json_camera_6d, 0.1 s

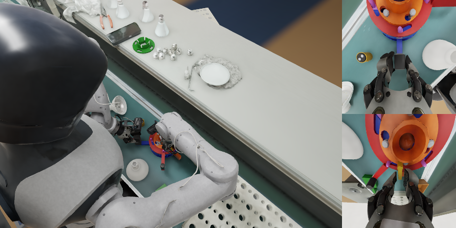R -4 173 1030, -1 52 85, 72 -59 37, 18. L -184 133 1081, 61 42 67, -2 85 -52, 26. Camera 1065, 0 -52 -85
{"right": {"position": [-0.004, 0.173, 1.030], "rotation": [-0.697, -0.614, 0.371, 0.717, -0.593, 0.366], "gripper": 0.018}, "left": {"position": [-0.184, 0.133, 1.081], "rotation": [0.789, -0.307, -0.533, -0.022, 0.852, -0.523], "gripper": 0.026}}

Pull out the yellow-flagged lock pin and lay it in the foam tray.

{"right": {"position": [-0.003, 0.174, 1.031], "rotation": [-0.699, -0.612, 0.370, 0.715, -0.595, 0.367], "gripper": 0.000}, "left": {"position": [-0.184, 0.133, 1.081], "rotation": [0.789, -0.307, -0.533, -0.021, 0.852, -0.523], "gripper": 0.000}}
